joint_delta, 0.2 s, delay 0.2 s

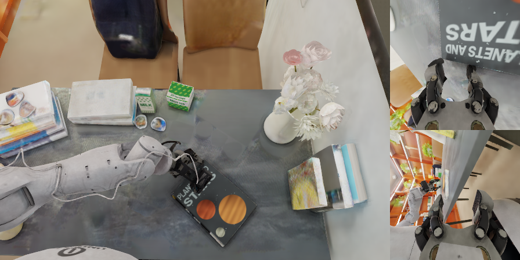R joints -136 -97 143 -76 26 -57 71, 13 -403 19, 96 11 -27, -23 -32 -92, 73. L joints 31 -86 -4 -73 91 -41 -24, 367 -149 33, 13 -50 -85, -69 57 -44, 49. Camera 161 -176 871, 37 2 -93, 1 -100 -2

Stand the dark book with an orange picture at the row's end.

R500500500500500500500501 L535443517480469529411501
